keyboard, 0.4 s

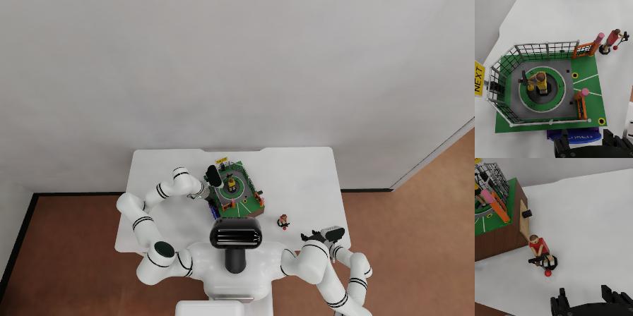R 312 1342 307, -38 75 54, 92 25 31, 58. L -130 1196 434, 26 96 11, 37 0 -93, 58. Camera 1441, -2 88 48, 100 2 0

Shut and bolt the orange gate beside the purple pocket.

R> a1 f1 L> a21 r3 s3
